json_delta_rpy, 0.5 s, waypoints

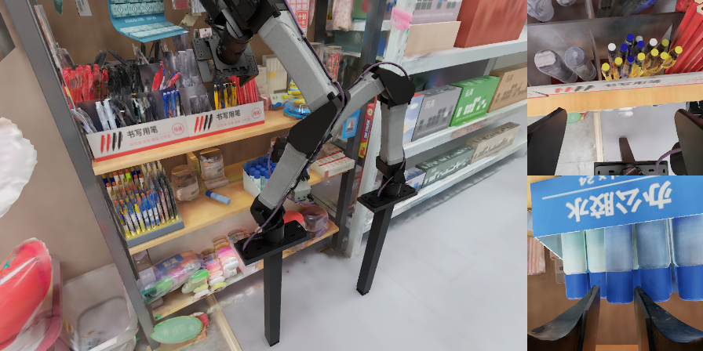R 218 72 99, 62 2 -78, 7 99 8, 28. L 190 270 423, 82 -3 -57, -2 -100 1, 87. Camera -519 521 604, 76 -39 -53, -46 -89 -1

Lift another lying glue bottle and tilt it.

{"right": {"position": {"x": -20.5, "y": 18.5, "z": 56.9}, "rotation": {"roll": 18.2, "pitch": 9.1, "yaw": -11.2}, "grip": 0.31}, "left": {"position": {"x": 0.0, "y": -0.1, "z": 0.0}}}
